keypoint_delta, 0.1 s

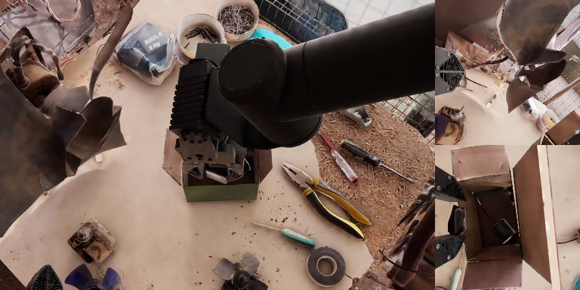R 3 697 222, 7 100 -3, 99 -7 -10, 46. L -256 665 50, -20 26 94, 72 69 -4, 0. Camera 831, 0 93 36, 100 0 0

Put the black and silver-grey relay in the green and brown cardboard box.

R501501504520499499489500508 L500500500
